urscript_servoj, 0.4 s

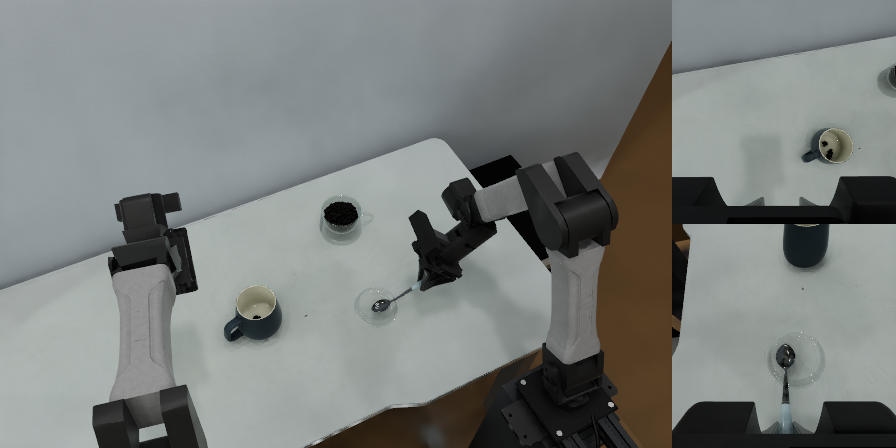R joints -6 116 57 -27 -45 -80, 330 -249 81, 12 69 -71, 97 -23 -5, 12. L joints -13 102 91 -45 0 0, 414 204 286, 54 -13 -83, -23 -97 1, 34. Camera -173 213 1175, 53 -27 -80, -46 -89 0
servoj([-0.1094, 2.0269, 0.9978, -0.4718, -0.7823, -1.3964]) # right
rq_move(215) # right
servoj([-0.2347, 1.7769, 1.5816, -0.7870, 0.0034, -0.0018]) # left
rq_move(138) # left

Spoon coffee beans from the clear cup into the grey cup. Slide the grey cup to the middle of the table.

servoj([-0.1180, 2.0232, 1.0196, -0.4649, -0.8084, -1.3978]) # right
rq_move(255) # right
rq_move(136) # left
